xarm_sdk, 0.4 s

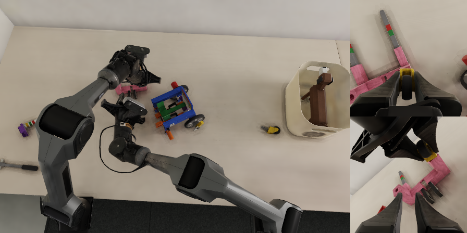R 380 198 72, 93 15 -32, -11 -74 -66, 16. L 453 145 80, 33 -5 -94, -19 -98 -1, 19. Camera -3 0 878, 37 2 -93, 6 -100 0
right.set_servo_cartesian([379.9, 198.1, 71.8, -116.1, -42.7, -62.6])
right.set_gripper_position(146)
left.set_servo_cartesian([452.6, 145.4, 80.4, -179.1, -19.4, -11.0])
left.set_gripper_position(173)

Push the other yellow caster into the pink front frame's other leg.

right.set_servo_cartesian([380.0, 198.0, 71.8, -116.1, -42.7, -62.6])
right.set_gripper_position(137)
left.set_servo_cartesian([452.5, 145.4, 79.9, -179.2, -18.9, -11.0])
left.set_gripper_position(278)
